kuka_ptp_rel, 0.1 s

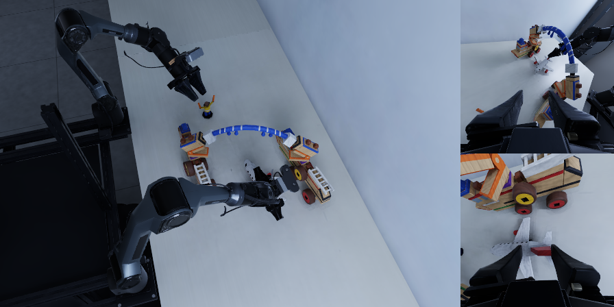R joints 12 116 -74 37 30 -24, 452 -158 83, 39 37 -84, 16 -93 -34, 55. L joints 13 82 -40 -72 57 90, 302 191 208, 46 -71 -54, -63 -68 36, 49. Camera 180 -662 1129, 15 54 -83, 97 -26 0

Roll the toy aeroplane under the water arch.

R: PTP_REL {A1 1.22, A2 -0.05, A3 0.28, A4 -0.11, A5 -0.81, A6 1.47}
R: GRIP(55.7)
L: GRIP(49.6)
